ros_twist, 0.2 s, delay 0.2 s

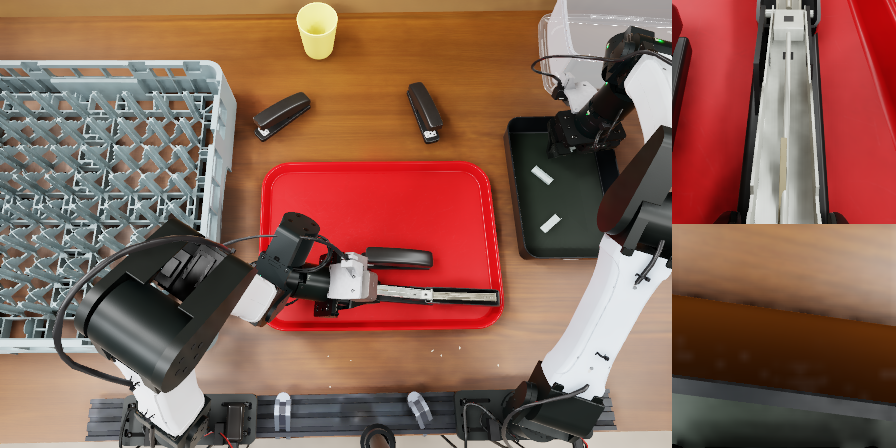R 447 -401 17, -4 1 -100, 13 -99 -2, 56. L 191 -32 17, -8 -88 -47, -100 9 0, 29. Camera 64 30 785, 31 0 -95, -2 -100 0

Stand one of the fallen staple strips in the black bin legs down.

right_twist: {linear: {x: -0.002, y: -0.002, z: -0.001}, angular: {x: 0.00, y: 0.00, z: 0.00}}
right_gripper: {position: 0.034}
left_twist: {linear: {x: 0.002, y: 0.001, z: 0.000}, angular: {x: 0.00, y: 0.00, z: 0.00}}
left_gripper: {position: 0.000}
